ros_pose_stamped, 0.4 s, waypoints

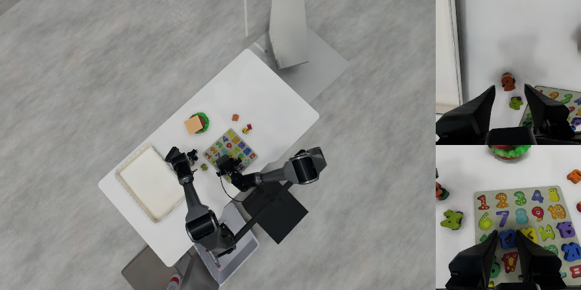R 283 39 27, 53 -8 -85, -14 -99 1, 32. L 398 183 52, -1 0 -100, 27 -96 0, 55. Camera 290 79 943, 9 -8 -99, -66 -75 0
right_pose: {position: {x: 0.2831, y: 0.0393, z: 0.0270}, orientation: {x: 0.959, y: -0.064, z: 0.276, w: 0.024}}
right_gripper: {position: 0.0322}
left_pose: {position: {x: 0.3983, y: 0.1827, z: 0.0516}, orientation: {x: 0.991, y: 0.136, z: -0.004, w: 0.001}}
left_gripper: {position: 0.0553}

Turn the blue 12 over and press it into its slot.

right_pose: {position: {x: 0.2818, y: 0.0406, z: 0.0229}, orientation: {x: 0.958, y: -0.067, z: 0.277, w: 0.022}}
right_gripper: {position: 0.0282}
left_pose: {position: {x: 0.4009, y: 0.1847, z: 0.0371}, orientation: {x: 0.986, y: 0.167, z: -0.002, w: -0.002}}
left_gripper: {position: 0.0429}
